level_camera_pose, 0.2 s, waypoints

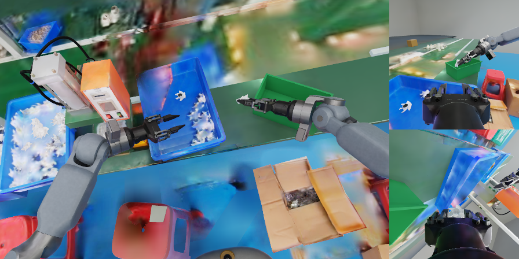R 69 818 497, -84 29 46, -51 -70 -50, 40. L -153 781 409, 84 33 43, 46 1 -89, 41. Camera 972, -12 90 43, 99 13 0
R517705374416529546449430450040 L462695352584533543546501411041

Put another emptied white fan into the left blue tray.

R502703368410526536461417461000 L462695352584534543546501411042
